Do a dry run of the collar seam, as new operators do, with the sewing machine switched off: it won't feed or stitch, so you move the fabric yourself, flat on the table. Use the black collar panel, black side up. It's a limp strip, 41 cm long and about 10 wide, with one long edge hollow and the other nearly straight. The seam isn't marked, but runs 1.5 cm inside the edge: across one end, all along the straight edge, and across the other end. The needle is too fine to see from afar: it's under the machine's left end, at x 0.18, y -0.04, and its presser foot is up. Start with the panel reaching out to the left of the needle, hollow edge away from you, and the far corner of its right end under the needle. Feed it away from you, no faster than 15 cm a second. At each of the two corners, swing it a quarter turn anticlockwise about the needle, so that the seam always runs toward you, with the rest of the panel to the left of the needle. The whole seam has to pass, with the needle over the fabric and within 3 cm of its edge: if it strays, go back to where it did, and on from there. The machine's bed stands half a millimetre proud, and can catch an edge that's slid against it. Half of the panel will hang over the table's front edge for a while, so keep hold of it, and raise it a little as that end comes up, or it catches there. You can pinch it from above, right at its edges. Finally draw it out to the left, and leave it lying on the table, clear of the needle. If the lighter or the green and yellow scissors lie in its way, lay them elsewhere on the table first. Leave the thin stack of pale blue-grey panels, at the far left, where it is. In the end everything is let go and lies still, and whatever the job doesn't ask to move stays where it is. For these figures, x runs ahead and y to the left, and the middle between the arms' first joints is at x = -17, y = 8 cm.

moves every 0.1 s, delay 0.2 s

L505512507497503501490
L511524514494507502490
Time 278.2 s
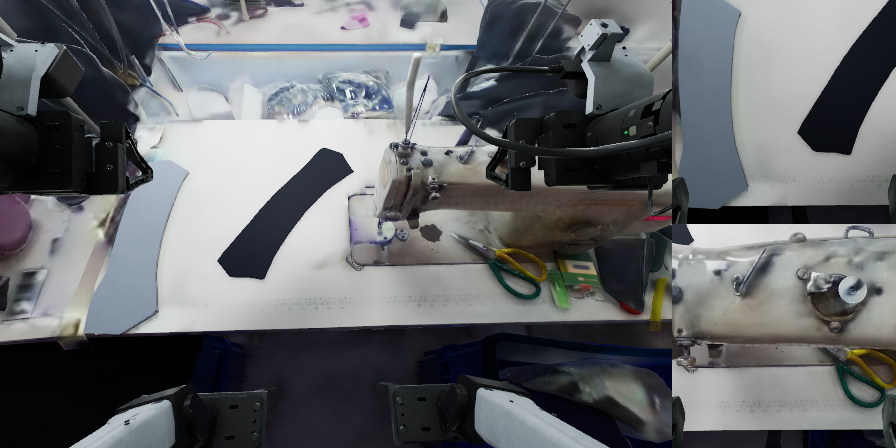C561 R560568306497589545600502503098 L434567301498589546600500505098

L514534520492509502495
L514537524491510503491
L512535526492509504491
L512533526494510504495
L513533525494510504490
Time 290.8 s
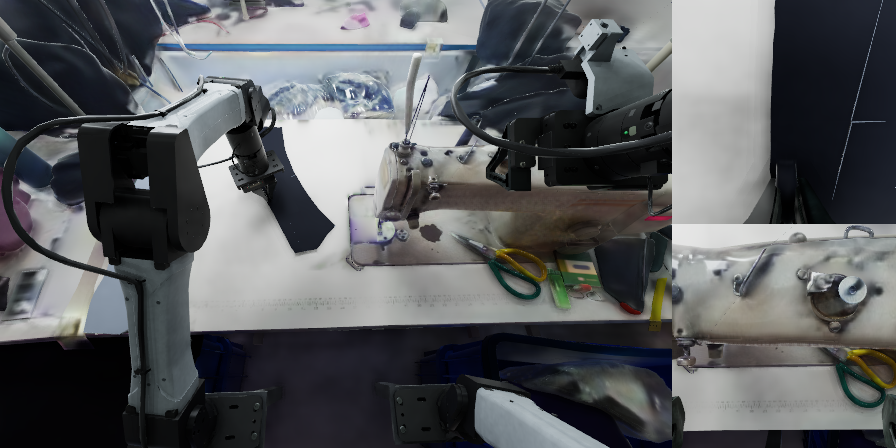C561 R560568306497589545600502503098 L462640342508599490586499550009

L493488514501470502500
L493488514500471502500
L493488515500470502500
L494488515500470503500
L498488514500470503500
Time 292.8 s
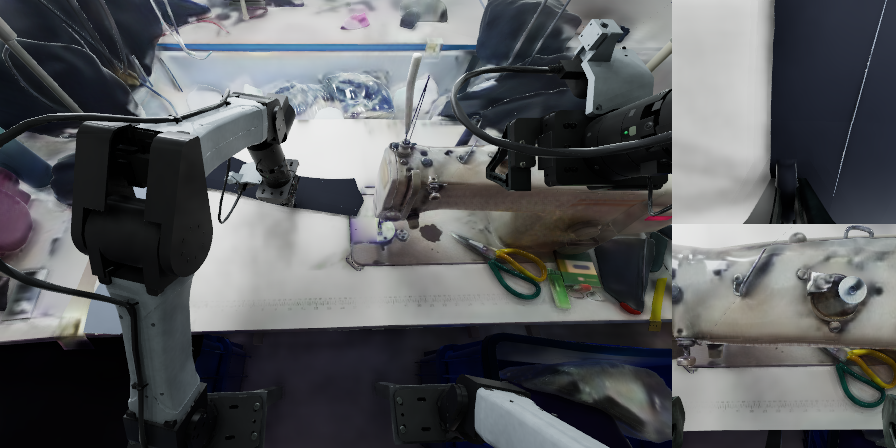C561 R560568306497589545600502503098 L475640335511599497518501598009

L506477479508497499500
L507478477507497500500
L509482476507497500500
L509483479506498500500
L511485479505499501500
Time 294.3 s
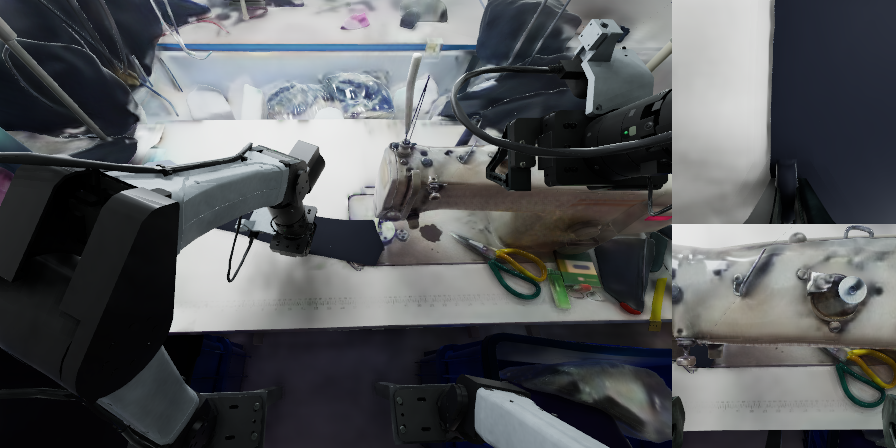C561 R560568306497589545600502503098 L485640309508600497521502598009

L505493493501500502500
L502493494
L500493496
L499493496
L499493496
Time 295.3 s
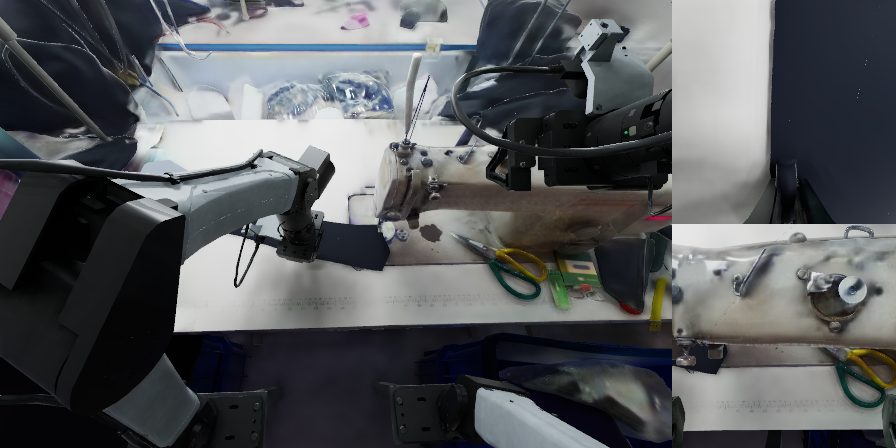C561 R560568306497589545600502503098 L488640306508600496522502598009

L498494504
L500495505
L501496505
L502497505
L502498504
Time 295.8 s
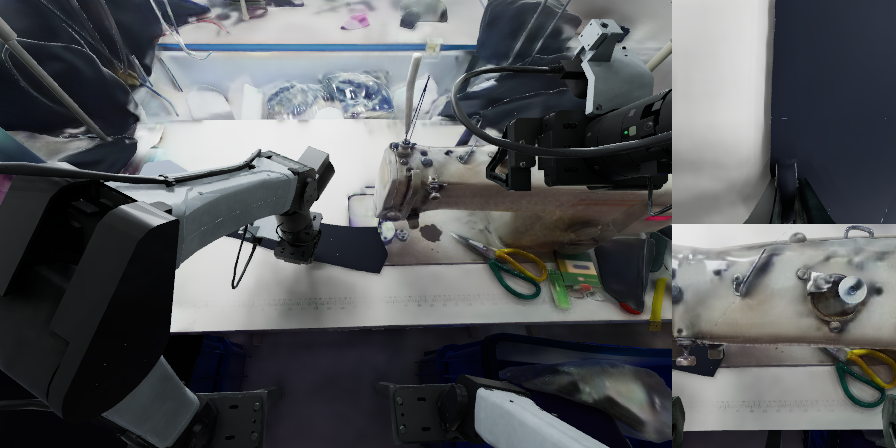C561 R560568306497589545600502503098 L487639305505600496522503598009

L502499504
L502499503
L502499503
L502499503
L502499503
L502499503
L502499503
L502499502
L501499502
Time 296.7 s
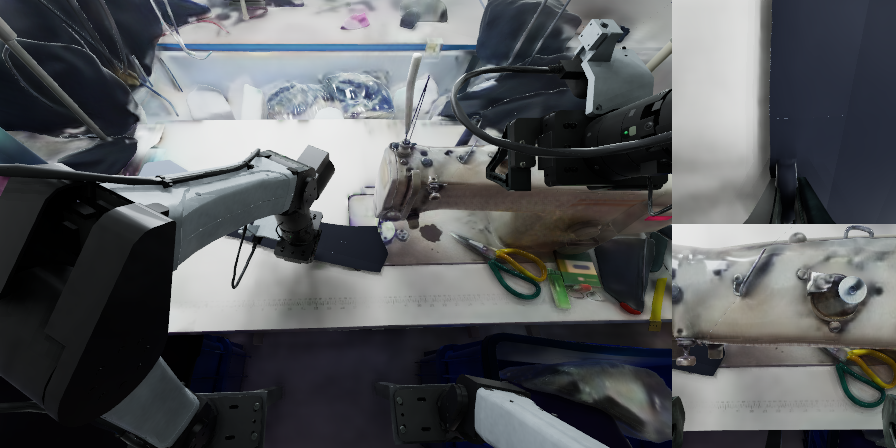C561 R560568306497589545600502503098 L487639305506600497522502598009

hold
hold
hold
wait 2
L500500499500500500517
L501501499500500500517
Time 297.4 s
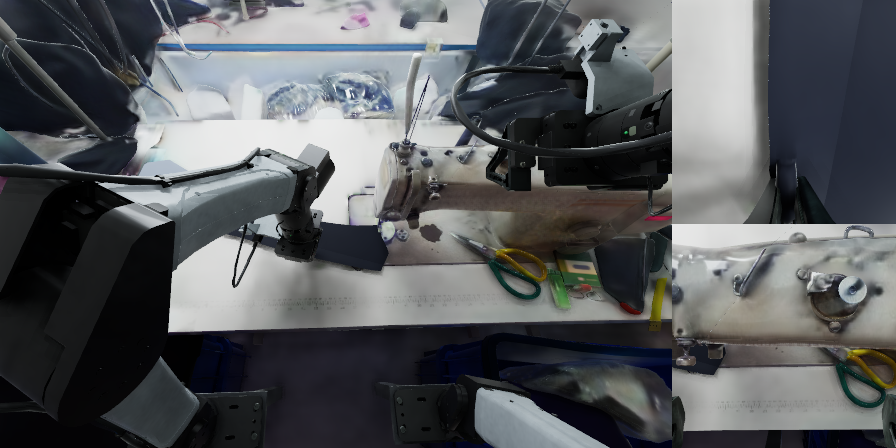C561 R560568306497589545600502503098 L487638306506600498522501598009

L500500499500500500512
hold
hold
hold
L500492500500503500500
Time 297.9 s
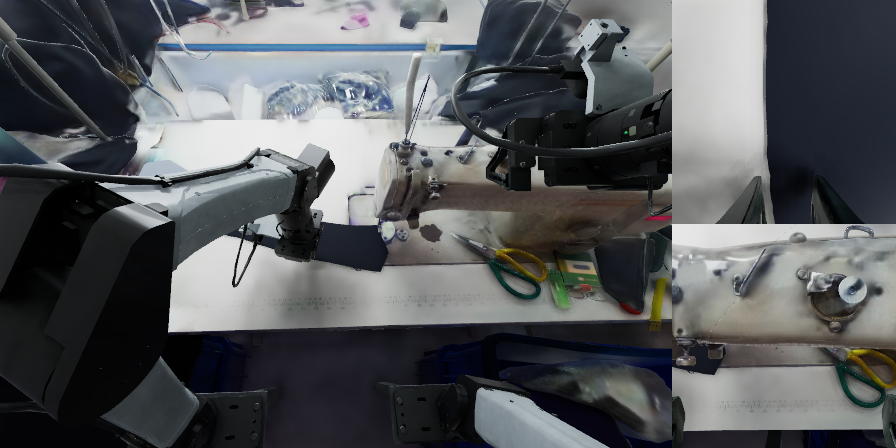C561 R560568306497589545600502503098 L487638306506600498522501598025

L499483500500506500500
L493478512501514499508
L486476523501521499508
L485485519500518500505
L488496507499534501500
L493509492497552503500
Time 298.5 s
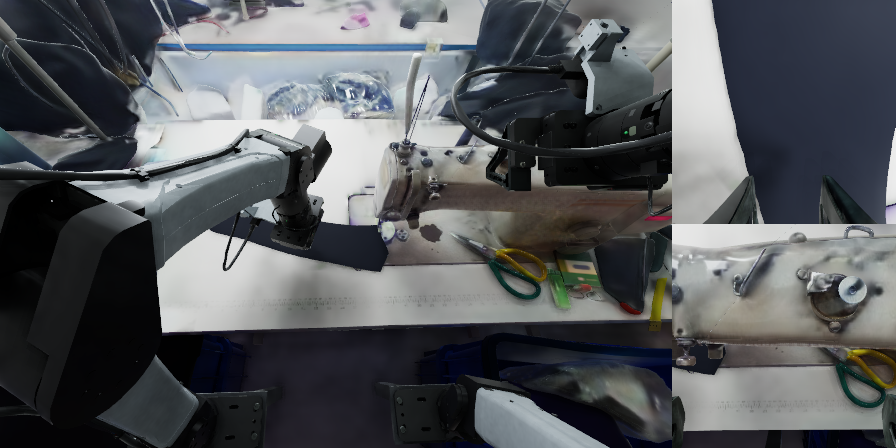C561 R560568306497589545600502503098 L486630312509600502532495595033

L496512489499566504500
L498511492500574503500
L498510494502577502500
L498510495502579502500
L499510496503580501500
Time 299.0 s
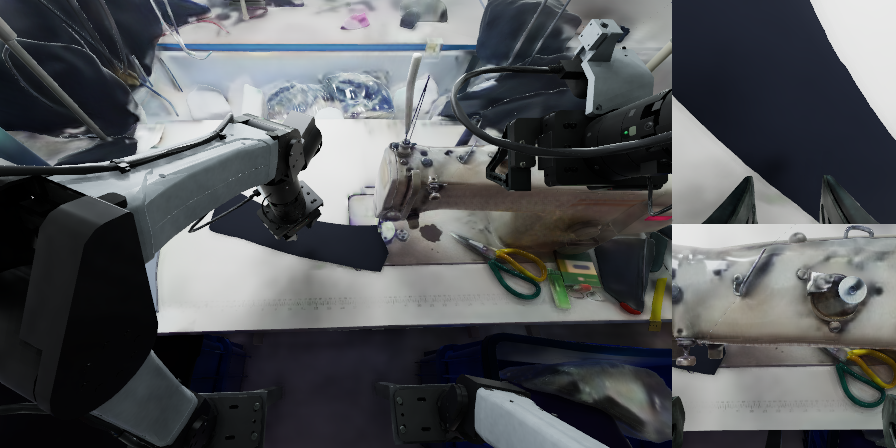C561 R560568306497589545600502503098 L484629314508600502581492558033

L499510496503580501500
L499510497503580501500
L499510497503581501500
L499510497503581501500
L500510497503581501500
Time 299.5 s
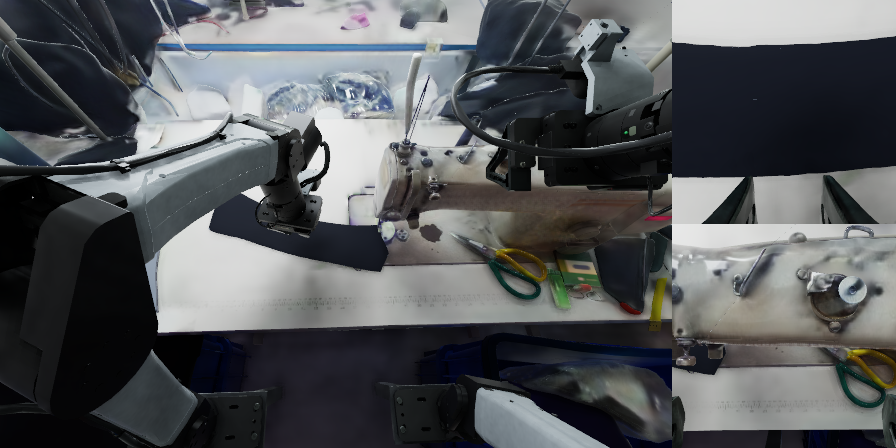C561 R560568306497589545600502503098 L483629314509600501595492469033

L500510497503581501500
L500510498504581501500
L492510511503567501500
L485511525501554501500
L480512534500541501500
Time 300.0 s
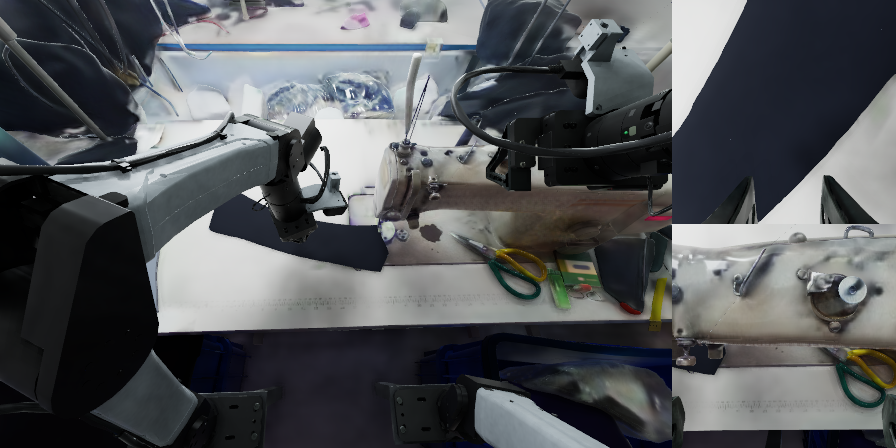C561 R560568306497589545600502503098 L483629314509600500532498405033

L479513532499533501500
L482513522498527501500
L490512509497520501500
L492512507496516501500
L492513506496514501500
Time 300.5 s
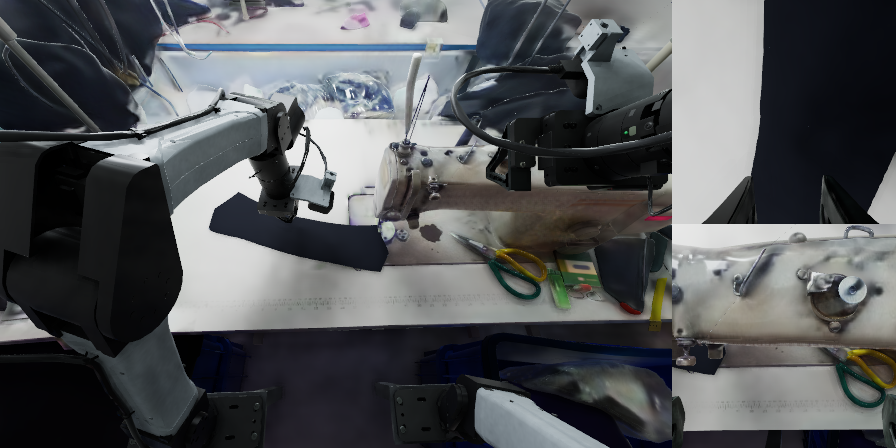C561 R560568306497589545600502503098 L478630326508600501488502401033

L491513509496512501500
L490514507496510500500
L492513505496509500500
L493513504496508500500
L494513504496507500500
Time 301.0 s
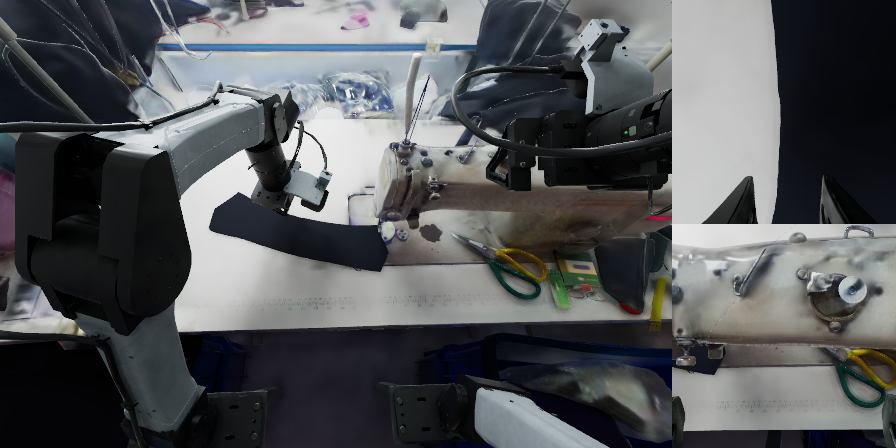C561 R560568306497589545600502503098 L475631331508600500474502403033

L494513504496507500500
L494513502496506500500
L496513499495504500500
L497512497495503500500
L498512497495502500500
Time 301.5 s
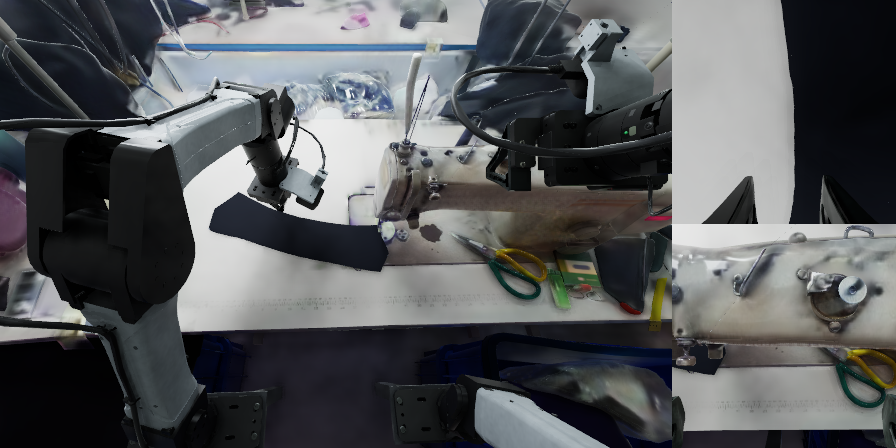C561 R560568306497589545600502503098 L474631334508600500467503406033

L498512496496501500500
L498512497496501500500
L498510497496500500500
L499507497
L500502498
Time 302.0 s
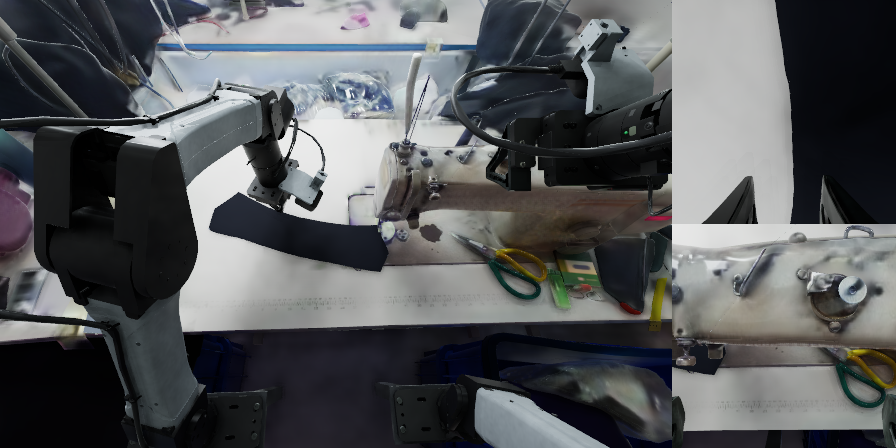C561 R560568306497589545600502503098 L473633333507600498466501406033

hold
L501498500
L501498500
L501498501
L501498501
L501498501
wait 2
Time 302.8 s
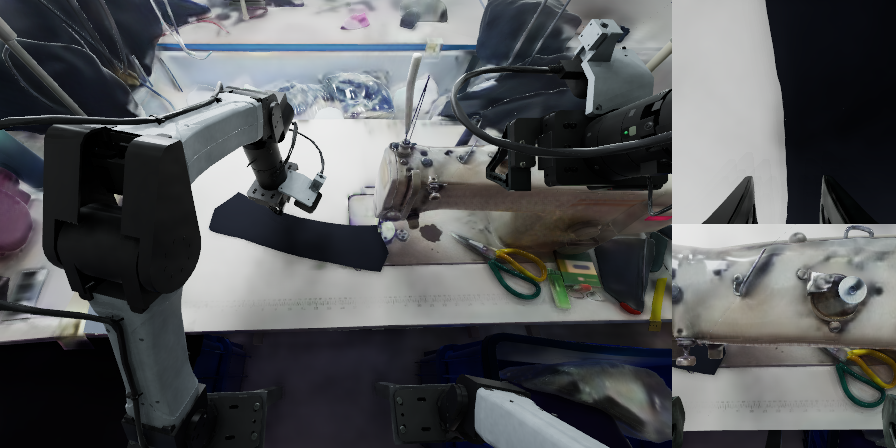C561 R560568306497589545600502503098 L473635333507600496466499406033

L500513501501500499500
L500526502502499499500
L499530498500499499500
L498528493498500500500
L500519496498500500495
L500513497499500500495
L500511498499500500490
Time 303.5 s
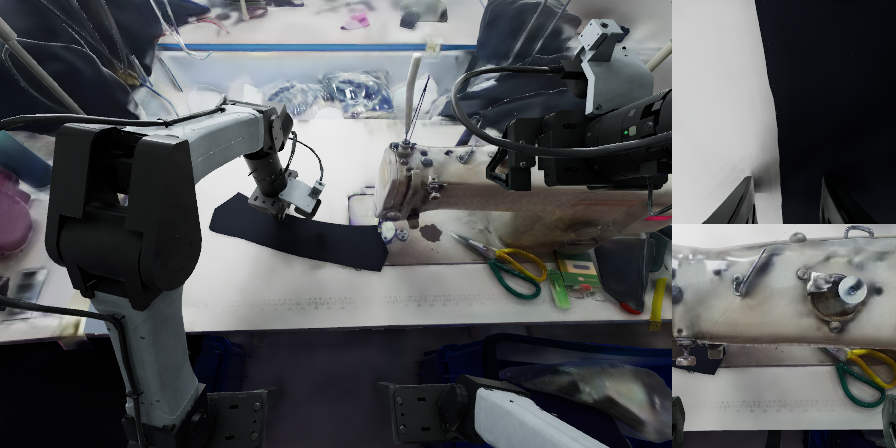C561 R560568306497589545600502503098 L472640332508600496466499406032

L500511498499500500490
L500511498499500501490
L500511498499500501490
L500511498499500501491
L499511496498500501492
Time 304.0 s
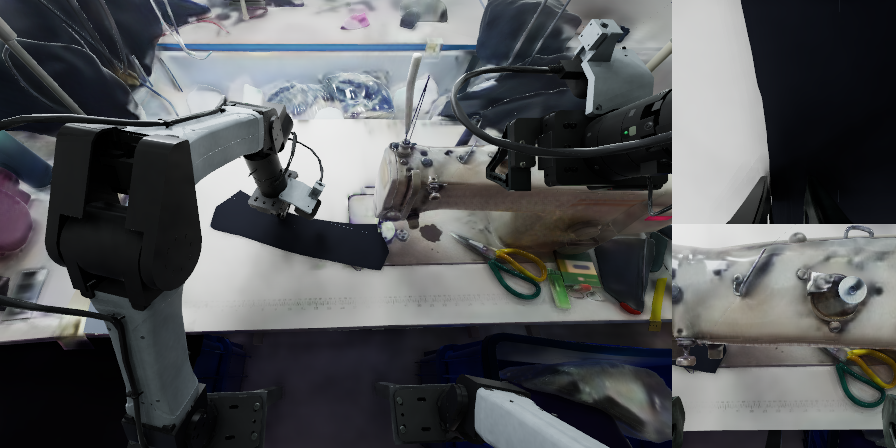C561 R560568306497589545600502503098 L473640332508600496466499406017

L499511495498500501494
L498511494497500501495
L498511494497500501495
L498510493497500501495
L501501495498500501505
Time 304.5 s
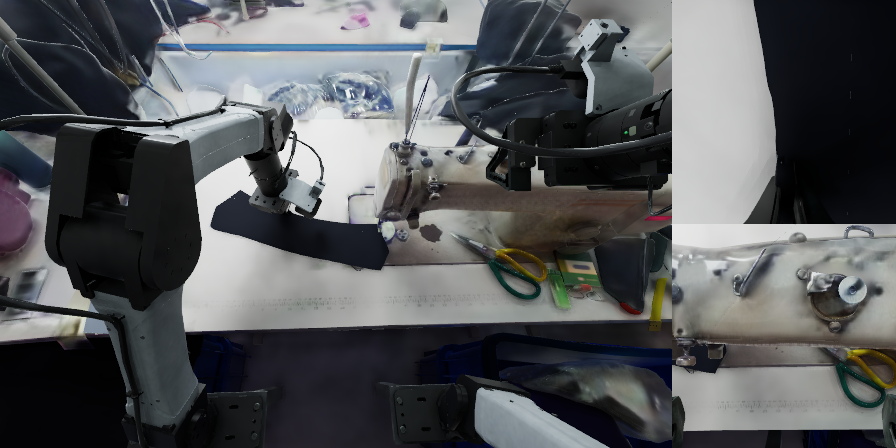C561 R560568306497589545600502503098 L473640333509600497466501406008

L503491496
L510488496499499500500
L516486497
L515491500499496500500
L511495503499494500500
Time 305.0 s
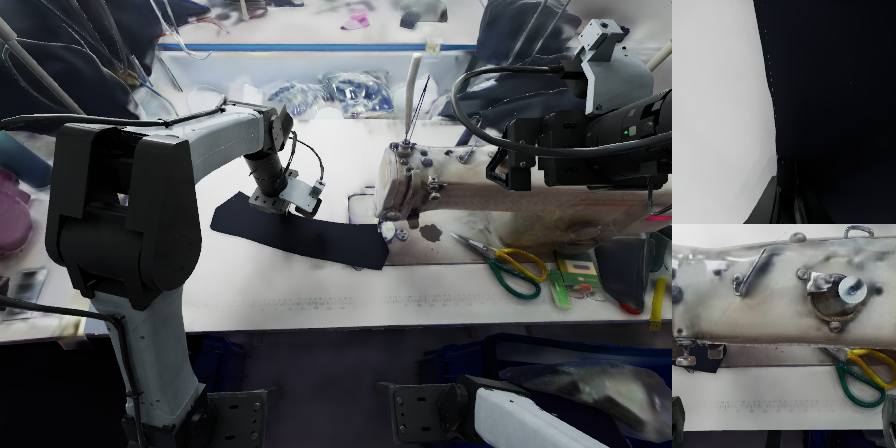C561 R560568306497589545600502503098 L473640332509600496467500406008

L498497507499489500500
L488497510499485500500
L483492511501482500500
L481491509502480499500
L485486505504477499500
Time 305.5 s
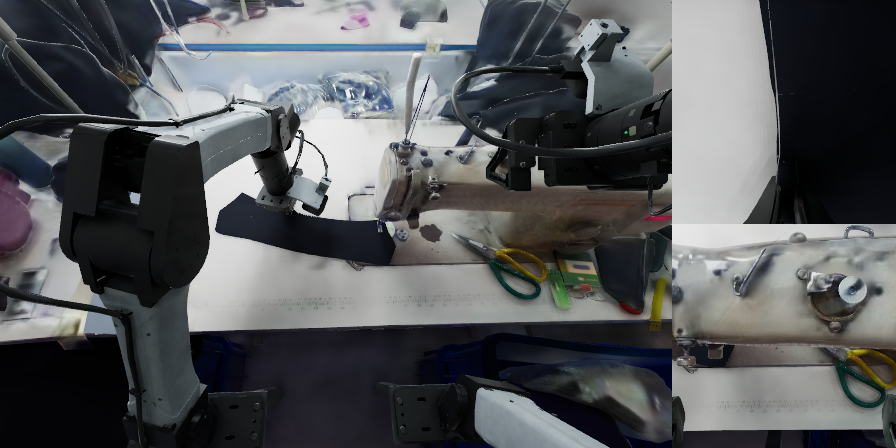C561 R560568306497589545600502503098 L475640334509600496474499403008

L490482503507475498500
L493482493506473499500
L494482487506473499500
L499483479505473500500
L503484474505474500500
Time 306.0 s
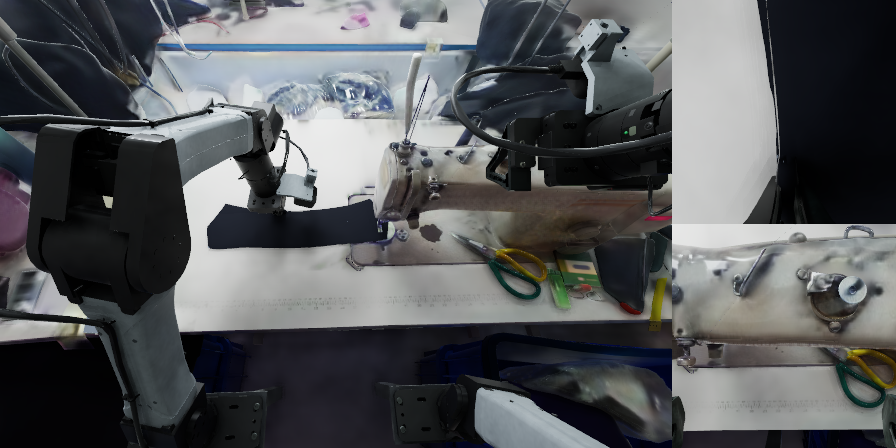C561 R560568306497589545600502503098 L469640332510599500501499400008

L506485470505473501500
L507486469505473501500
L508487469505472501500
L507488470505471502500
L509489471505470502500
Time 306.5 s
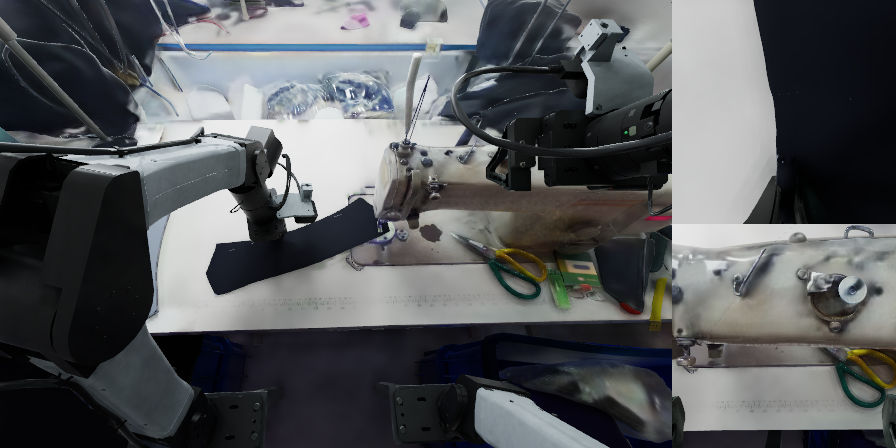C561 R560568306497589545600502503098 L470640316509600500531497405008

L511490470505469502500
L514491470505468501500
L516491470504468500500
L519492472504468500500
L521492473504468500500
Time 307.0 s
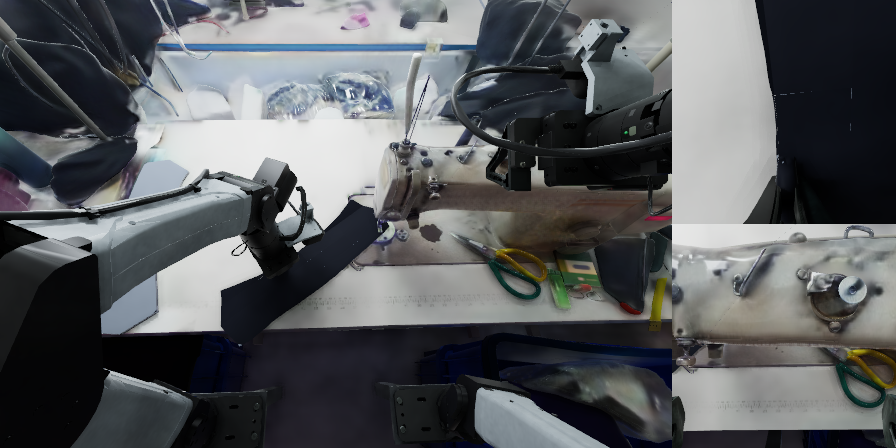C561 R560568306497589545600502503098 L474640300507600502559498420008

L522492473504468500500
L522492473503468499500
L523493474503467499500
L525493475503467499500
L529492478504468499500
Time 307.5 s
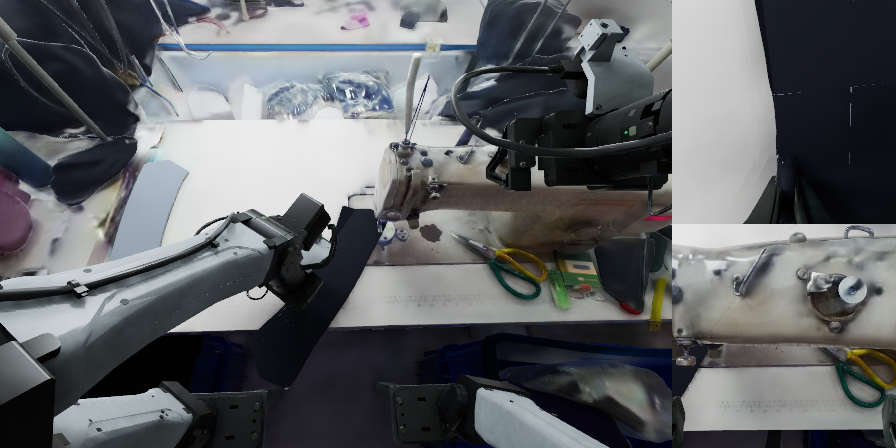C561 R560568306497589545600502503098 L484640285506600503582497442008

L532492481504468498500
L535492484503470498500
L538491487503471497500
L540491490502473496500
L539492490500476495500
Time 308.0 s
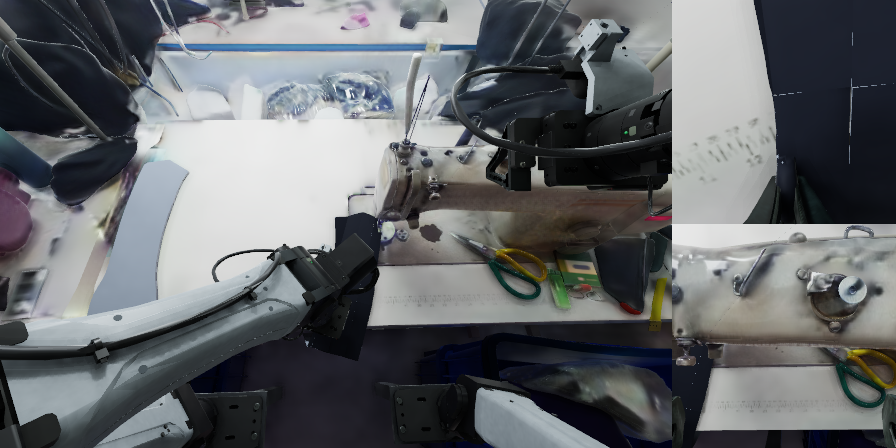C561 R560568306497589545600502503098 L497640274505600504595496469008

L536491493497481493500
L535490495493486490500
L527489505491494487500
L520488514489502484500
L510489526492503485500
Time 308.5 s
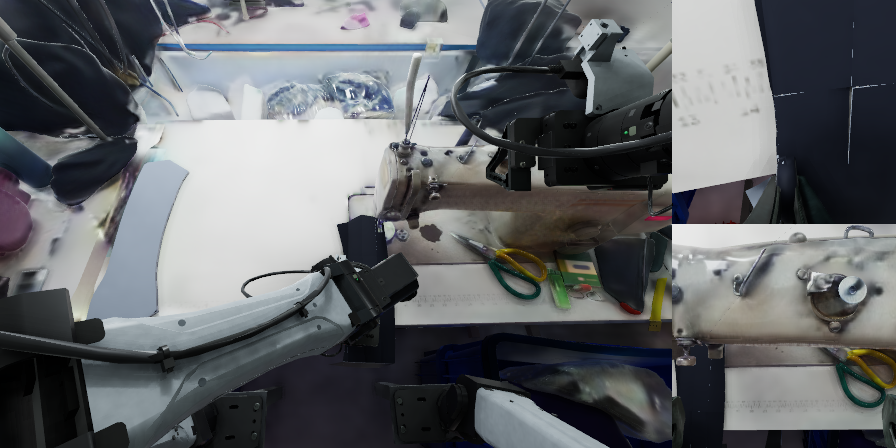C561 R560568306497589545600502503098 L509639269509600501599491490008

L505490533495503486500
L503491534499503489500
L502492534502502491500
L500493531503502495500
L499493529502502497500
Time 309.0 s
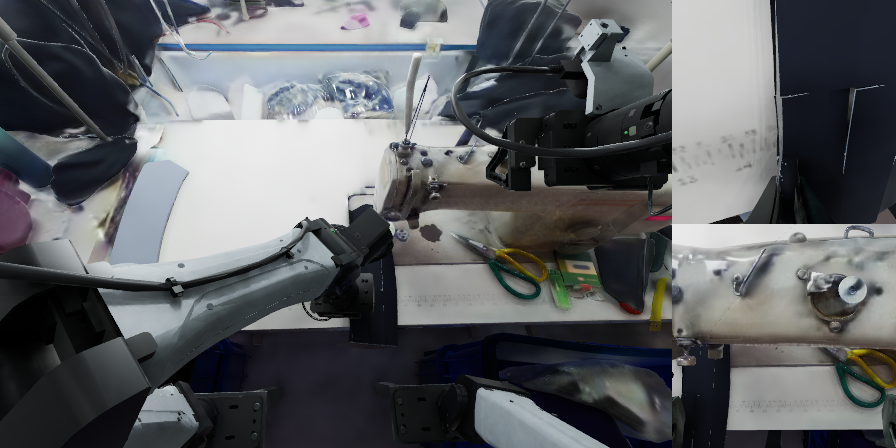C561 R560568306497589545600502503098 L510638278524596489597475495008

L498494528502502499500
L496494527
L495494529504501500500
L495495531506500501500
L495496537508500502500
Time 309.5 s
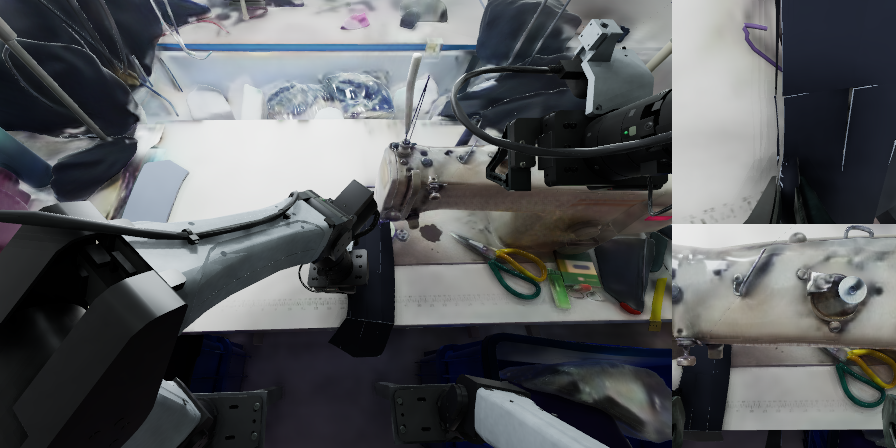C561 R560568306497589545600502503098 L509638288528595488596471496008

L494496541511500503500
L495496545513499503500
L495496548514499503500
L497496548513499502500
L497496547512499502500
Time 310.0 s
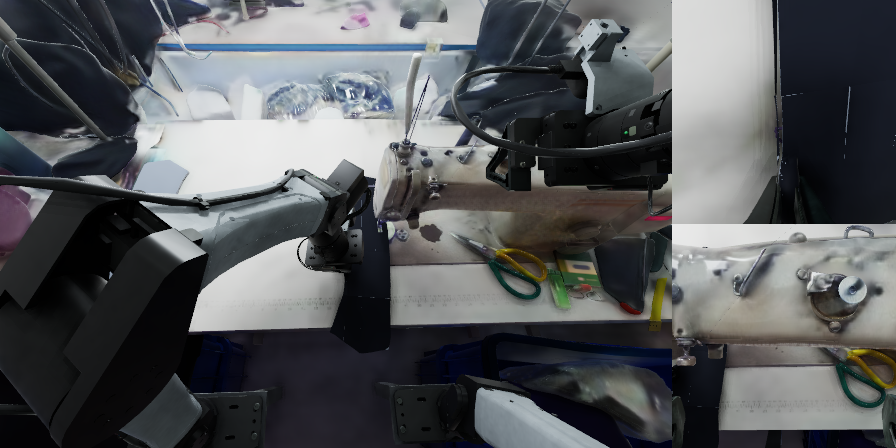C561 R560568306497589545600502503098 L508639299529596493596471496008

L496496542509500503500
L494496537507500504500
L494496537505500504500
L494495536504500504500
L495495537504500504500
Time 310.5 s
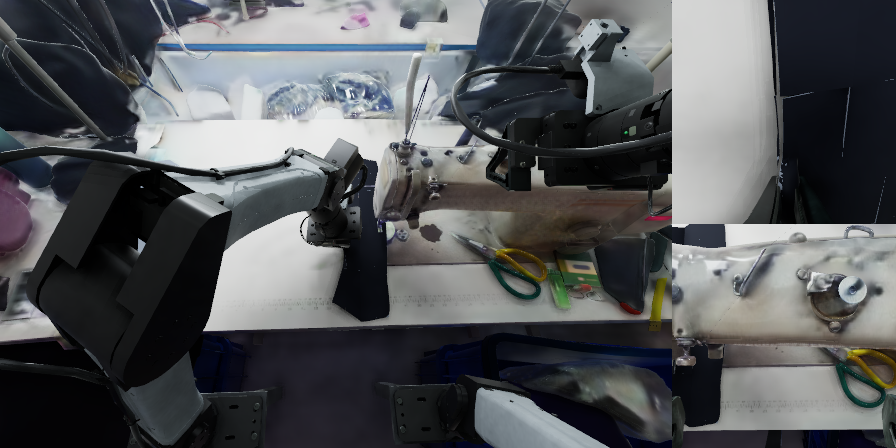C561 R560568306497589545600502503098 L507640313529596500596471495008

L496495536504500503500
L497495534503501503500
L498495531503501503500
L498494527503501502500
L497494517502500502500
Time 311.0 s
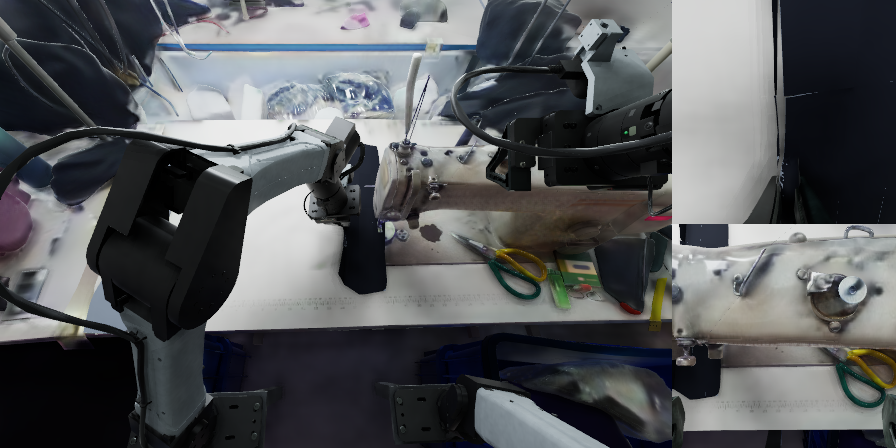C561 R560568306497589545600502503098 L508640327528596502596472495008

L498494514
L498494514502500502500
L499494515503500502500
L499494515503500502500
L499493515503500501500
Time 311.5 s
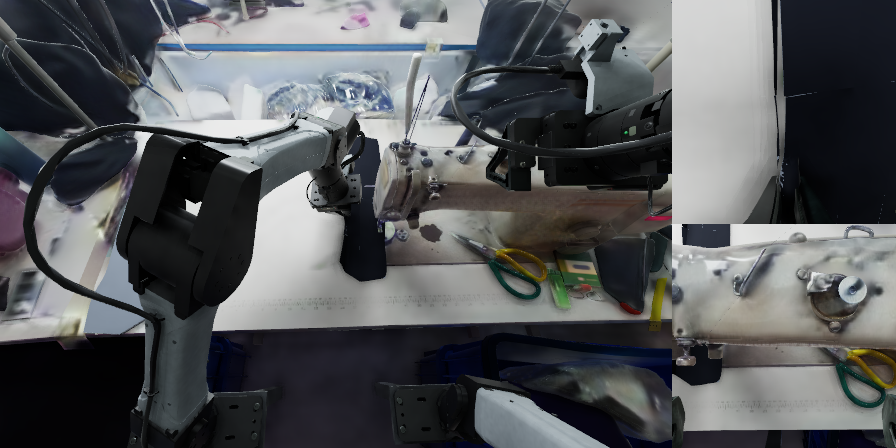C561 R560568306497589545600502503098 L508640332528596503596472494008

L499493515503500501500
L499493515503500501500
L499493512
L499493509
L498493506
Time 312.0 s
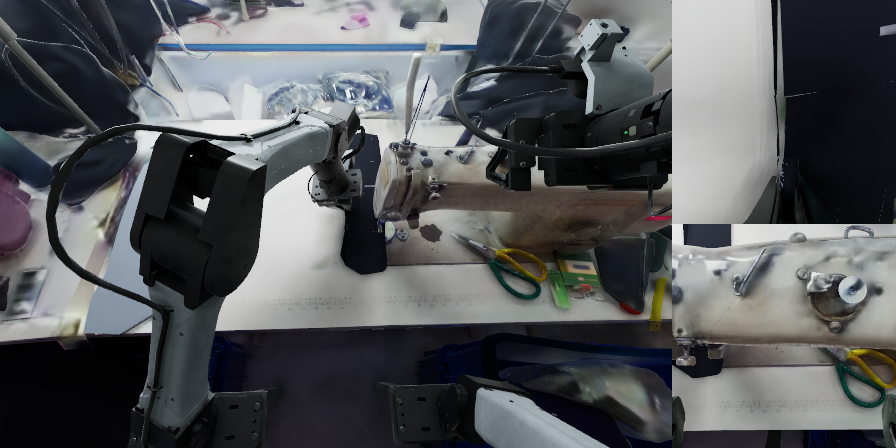C561 R560568306497589545600502503098 L508640336528596503596472494008

L498493506
L498493506
L498493506
L499493506
L499495505
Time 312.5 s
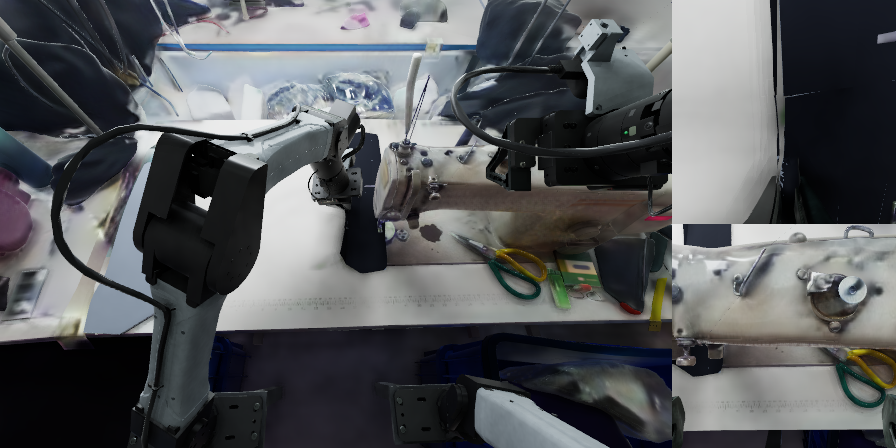C561 R560568306497589545600502503098 L508640336528596503596472494008

L499497503
L499498502
hold
hold
hold
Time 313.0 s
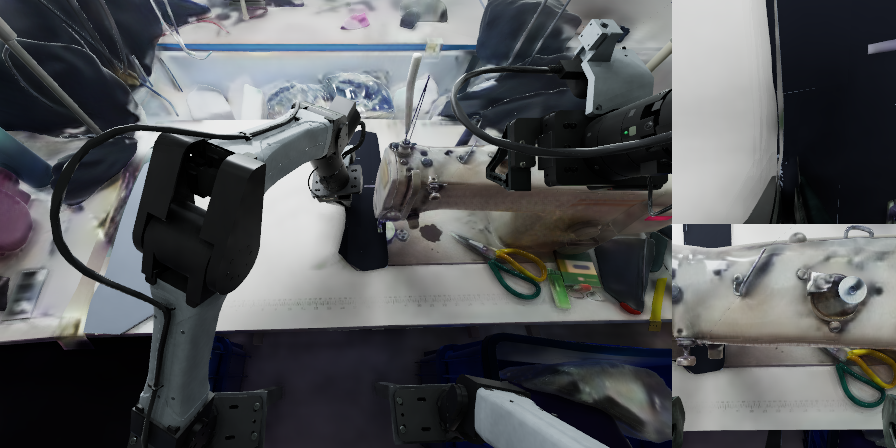C561 R560568306497589545600502503098 L508638337528596505596473494008

hold
hold
hold
L498500501500500501500
L496501502499499502500
L494503507498499503500
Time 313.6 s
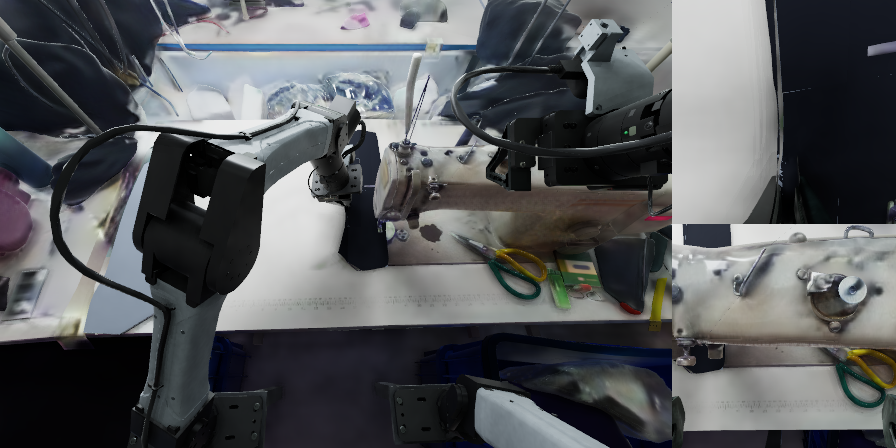C561 R560568306497589545600502503098 L508638338527596505596473494008

L493505511496499503500
L493509516495499504500
L492511517495499505500
L493509518496498506500
L493507518496497506500
